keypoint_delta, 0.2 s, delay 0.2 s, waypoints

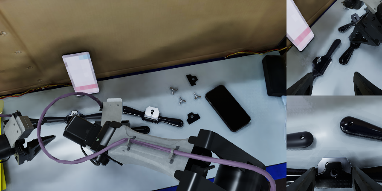R -86 706 216, 0 85 52, 100 -1 2, 44. L -262 629 185, 74 44 51, 57 -1 -82, 49. Camera 739, 0 91 42, 100 0 0

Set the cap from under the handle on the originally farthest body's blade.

R501508505504500501494500502 L501500500502502496496502503
